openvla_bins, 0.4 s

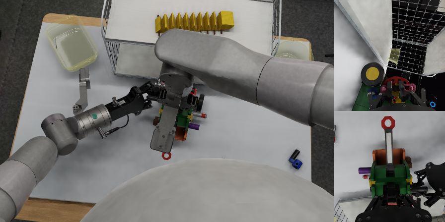R 24 -10 944, 0 32 95, -97 -21 7, 14. L -31 -46 1014, 84 -40 36, 7 -59 -81, 13. Camera 1021, 0 -32 -95

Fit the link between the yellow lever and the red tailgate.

128 129 127 128 128 128 104 128 128 128 128 128 128 0
